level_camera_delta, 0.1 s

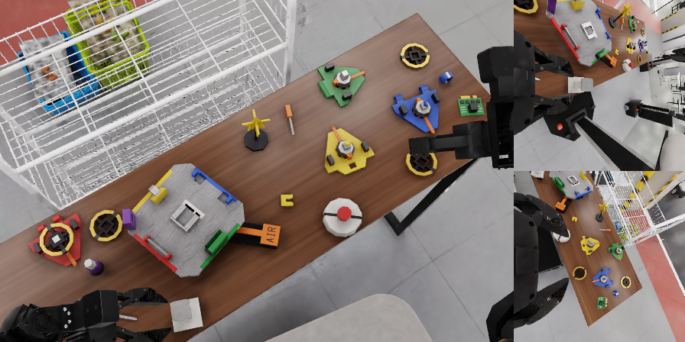R 309 865 381, -27 90 33, 96 21 20, 98. L -164 975 95, 69 71 13, 20 -1 -98, 42. Camera 1089, 0 93 36, 100 0 0

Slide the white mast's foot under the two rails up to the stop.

R500500500 L502501501501500500501
